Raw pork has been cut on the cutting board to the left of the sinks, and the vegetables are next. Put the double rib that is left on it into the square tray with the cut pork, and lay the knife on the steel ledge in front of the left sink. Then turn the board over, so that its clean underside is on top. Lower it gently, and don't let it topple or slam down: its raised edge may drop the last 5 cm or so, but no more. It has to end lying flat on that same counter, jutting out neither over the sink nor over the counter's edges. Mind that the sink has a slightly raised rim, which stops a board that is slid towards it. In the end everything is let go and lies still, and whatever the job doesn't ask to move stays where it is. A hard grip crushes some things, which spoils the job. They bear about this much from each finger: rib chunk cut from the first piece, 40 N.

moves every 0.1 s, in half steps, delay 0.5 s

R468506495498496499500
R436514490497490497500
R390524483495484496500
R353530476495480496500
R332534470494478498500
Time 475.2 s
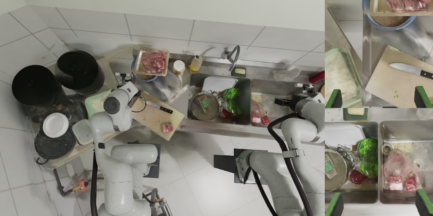C577 R670774328500589546600503495091e650727180 L451771339502588547600500495090e460727189

R326534469494476498500
R328536469494476498500
R329538472492476498500
R331542480492478498464
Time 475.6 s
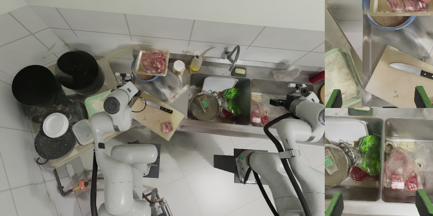C577 R662777328500590544600500501091e652727180 L451771339502588547600500495090e460727189

R330546491490478497464
R327550500490476497466
R324550505488476499484
R321550509486476498500
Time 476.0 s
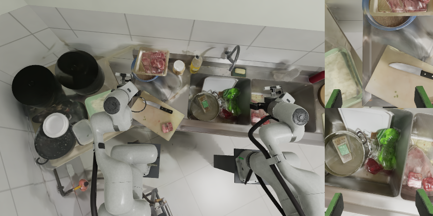C577 R636783324497592540599497515091e657726180 L451771339502588547600500495090e460727189

R318550512484476497500
R315554513484476497500
R312556517484476499500
R314560517482474499500
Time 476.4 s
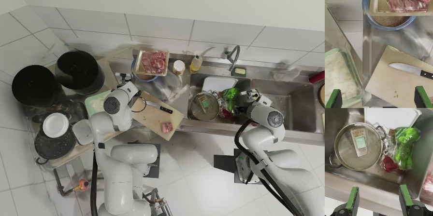C577 R612790321495593537596493528055e660721187 L451771339502588547600500495090e460727189

R317560520482474497500
R323562528485474496500
R325564535487474494500
R325568537487472494500
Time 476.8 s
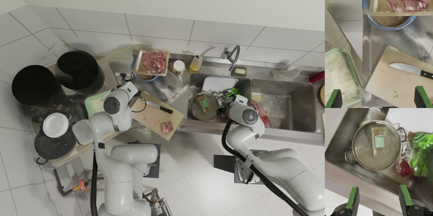C577 R588798321495594532590491542055e655709203 L451771339502588547600500495090e460727189

R325572537485470496500
R322576538483468495500
R326582539483468495500
R331590539481466493500
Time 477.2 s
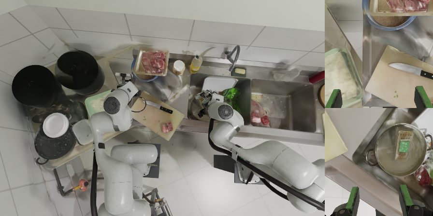C577 R562807321493597524582492556055e645702226 L451771339502588547600500495090e460727189

R332596535480464490500
R340606535481460488500
R348612537481456486500
R374612539485456487500
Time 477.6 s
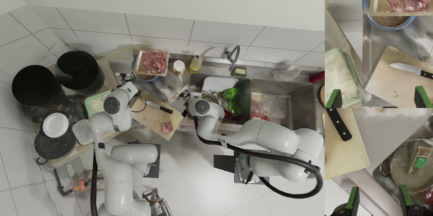C577 R539818324493598519570491571055e634704255 L451771339502588547600500495090e460727189

R396608537486458490500
R428594533491472493500
R452578528497484495500
R474544524501492496500
